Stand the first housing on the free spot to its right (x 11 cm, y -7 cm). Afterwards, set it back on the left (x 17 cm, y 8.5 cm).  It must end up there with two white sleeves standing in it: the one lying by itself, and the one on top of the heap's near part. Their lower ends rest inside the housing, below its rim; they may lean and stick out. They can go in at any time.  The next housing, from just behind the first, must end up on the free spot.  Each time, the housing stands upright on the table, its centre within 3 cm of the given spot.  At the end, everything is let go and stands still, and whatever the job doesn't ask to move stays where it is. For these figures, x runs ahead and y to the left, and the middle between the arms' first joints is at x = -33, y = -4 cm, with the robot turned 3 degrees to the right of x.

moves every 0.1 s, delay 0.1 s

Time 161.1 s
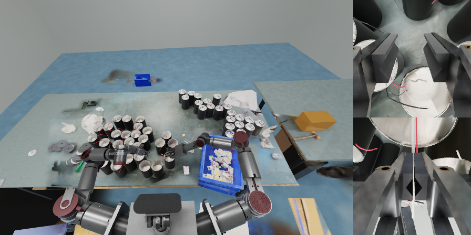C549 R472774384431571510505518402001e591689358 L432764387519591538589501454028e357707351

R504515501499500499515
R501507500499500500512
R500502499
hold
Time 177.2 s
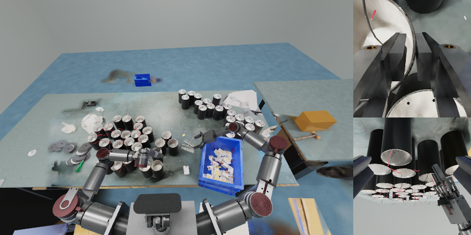C549 R527753400432572510484498401081e628682344 L458784391519591537588501453009e379707352

L473506510
L486510507
L494512502
L497511501
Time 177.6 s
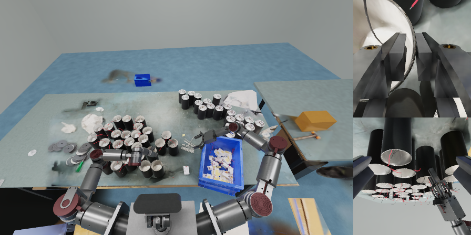C549 R527753400432572510484498401081e628682344 L448787395518591538589501454009e369709352

L499507500499500500521
L500503500499500500521
L500501499500500500517
hold
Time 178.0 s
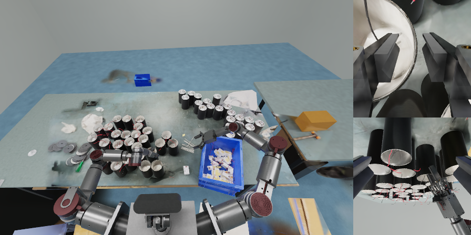C549 R527753400432572510484498401081e628682344 L448789395519591537589501454027e368711352

hold
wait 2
L500491500
L500482500
L504468504
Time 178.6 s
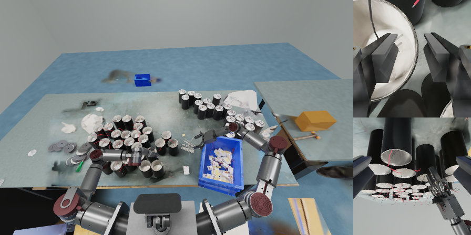C549 R527753400432572510484498401081e628682344 L448787395519591538589501454028e369709352

L507457508500502499500
L519464521500505499500
L528477531500507500500
L534487534501508500500
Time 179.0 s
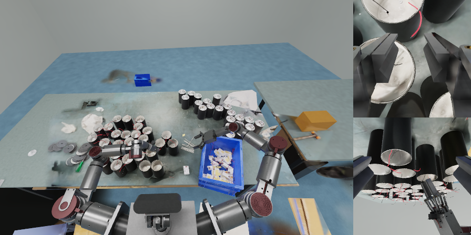C549 R527753400432572510484498401081e628682344 L452773401521591536586501449028e373701353

L537492536500509499500
L527496524500506499500
L518497513500503499500
L509499506
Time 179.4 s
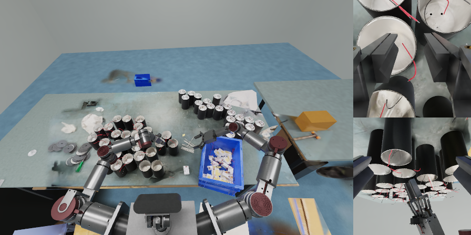C549 R527753400432572510484498401081e628682344 L463770414525591534580500440028e386698352

L503499501
L501500499
hold
L500510499
L500519498
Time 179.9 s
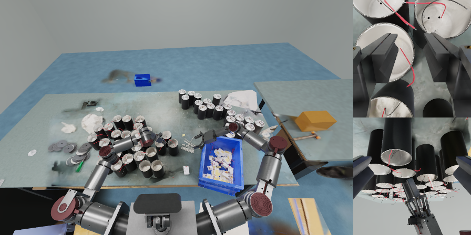C549 R527753400432572510484498401081e628682344 L465770415526591534579500439028e389698352

L500529498
L500535498
L499534498
L499530498
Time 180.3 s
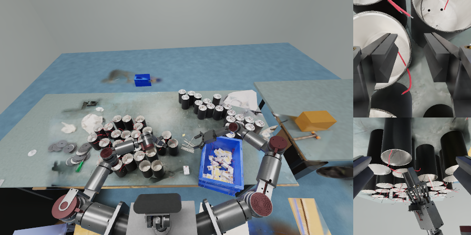C549 R527753400432572510484498401081e628682344 L466782415526591534579500439028e388704351

L500521499
L500513499
L500505500500499500471
L500502499500500500471
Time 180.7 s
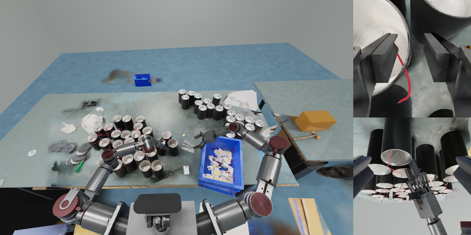C549 R527753400432572510484498401081e628682344 L465789414526591533579500439023e388708351

L500500499500500500483
L500500500500500500491
L500500500500500500491
L500500500500500500491
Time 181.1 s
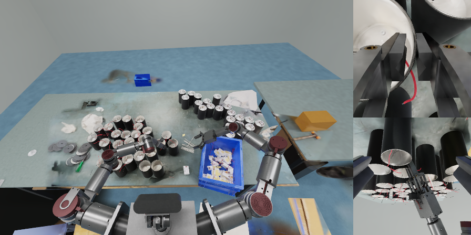C549 R527753400432572510484498401081e628682344 L465789414526591534580500439010e388708351

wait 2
L500494500
L500488500
L499487500
L500487501
L500492501
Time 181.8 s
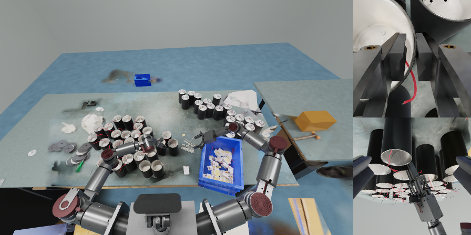C549 R527753400432572510484498401081e628682344 L465786414525591533580500439010e388706351

L500497501
hold
hold
L503500494
L506500488
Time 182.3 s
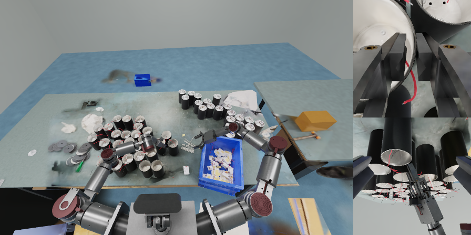C549 R527753400432572510484498401081e628682344 L466785413525591533580500440010e388706351

L512500475
L516500465
L518500460
L520500458
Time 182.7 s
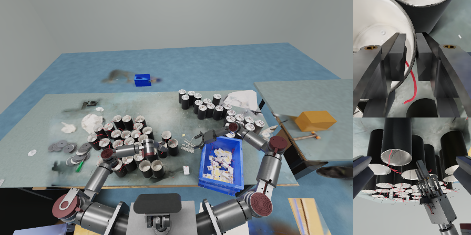C549 R527753400432572510484498401081e628682344 L471785403525591534580500440010e389706351

L524500459
L527500461
L527501469
L527502476
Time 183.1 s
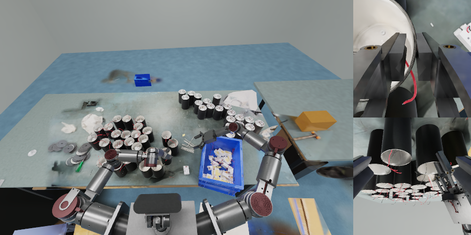C549 R527753400432572510484498401081e628682344 L481785386525591533580500440010e395706349

L517507485
L508511493
L502511499500500500521
L501509499500500500521
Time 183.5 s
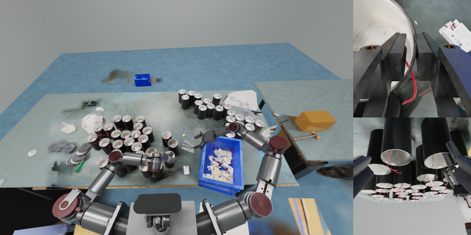C549 R527753400432572510484498401081e628682344 L487788382525591534579500439011e401707347

L500504499500500500517
L500501500
hold
hold
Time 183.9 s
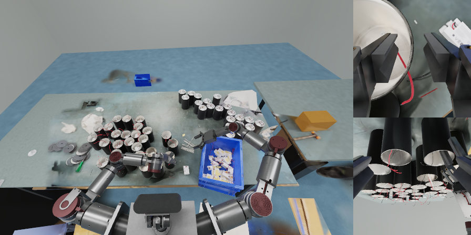C549 R527753400432572510484498401081e628682344 L487789382526591534579500439028e401707347

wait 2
L500493499
L499486499
L498469499
L498457498
L499455499500500500529
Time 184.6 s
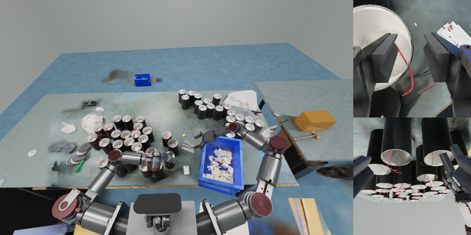C549 R527753400432572510484498401081e628682344 L487780381525591534580500440028e401703348

L499460499500500500529
L499475500500500500519
L500489500501500500505
L499497500
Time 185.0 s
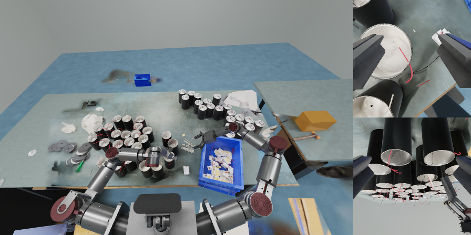C549 R527753400432572510484498401081e628682344 L486767381526591534579500439056e401695348

hold
hold
hold
hold
